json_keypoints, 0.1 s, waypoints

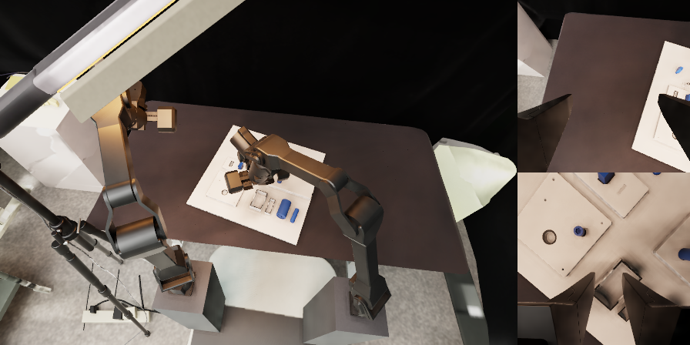R 301 83 91, 21 15 -97, 43 -90 -4, 25. L 335 378 284, 58 7 -81, 12 -99 0, 79. Camera -165 42 848, 56 3 -83, 11 -99 3
{"right": {"points": [275.3, 65.4, 206.8, 291.3, 103.3, 91.9, 310.6, 62.9, 90.0]}, "left": {"points": [265.1, 369.7, 381.4, 340.8, 328.8, 284.1, 329.0, 427.5, 284.2]}}

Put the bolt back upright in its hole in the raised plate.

{"right": {"points": [292.4, 101.0, 196.3, 306.4, 148.0, 84.5, 338.7, 116.9, 84.4]}, "left": {"points": [264.8, 370.5, 382.0, 340.1, 329.1, 284.2, 328.2, 429.0, 284.6]}}
